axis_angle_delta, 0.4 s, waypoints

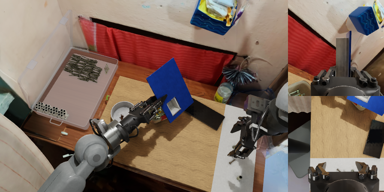R 288 -301 183, 9 15 -99, 84 -54 -1, 79. L 493 -138 210, 47 -88 0, -67 -36 66, 34. Camera 123 27 896, 49 -14 -86, -27 -96 0

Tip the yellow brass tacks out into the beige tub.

right position: 0.0 -0.1 -0.1; rotation: 0.16 -0.99 0.00 0.1; gripper: 8.0
left position: 0.1 0.2 -0.2; rotation: -0.47 0.88 0.01 36.0; gripper: 0.0
